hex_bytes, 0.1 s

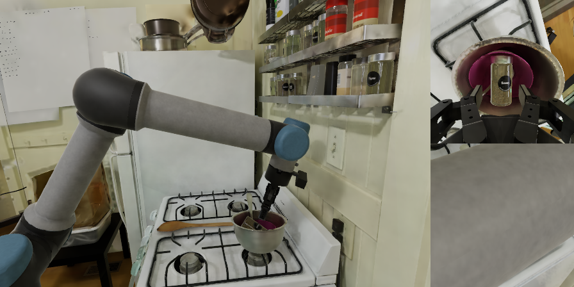R 144 372 648, -31 95 4, -36 -8 -93, 51. Camera 517, -1 22 98, 100 4 0

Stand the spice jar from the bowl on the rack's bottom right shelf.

8078008077F77EC7FF65D
